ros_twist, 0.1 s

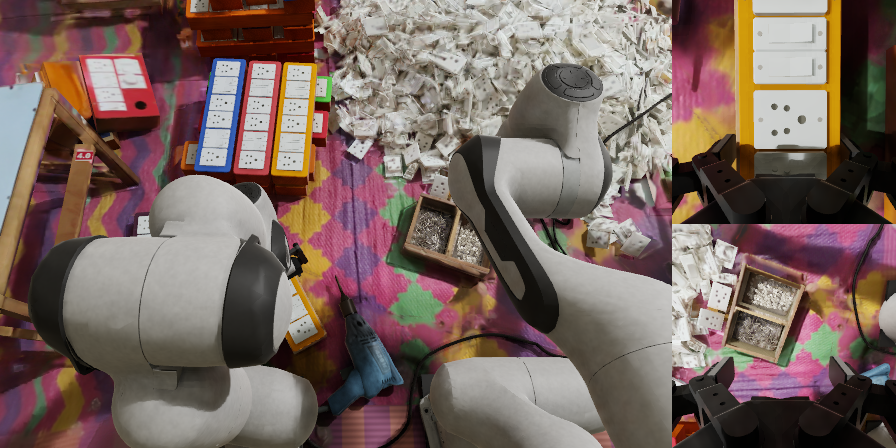R 324 -212 299, -2 2 -100, -100 1 2, 85. L 261 180 29, -19 -9 -98, -47 88 0, 85. Camera -29 55 1074, 38 0 -93, -1 -100 0

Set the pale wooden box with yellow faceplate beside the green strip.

right_twist: {linear: {x: 0.000, y: 0.000, z: 0.000}, angular: {x: 0.00, y: 0.00, z: 0.00}}
right_gripper: {position: 0.085}
left_twist: {linear: {x: 0.003, y: -0.002, z: 0.167}, angular: {x: 0.00, y: 0.00, z: 0.00}}
left_gripper: {position: 0.085}
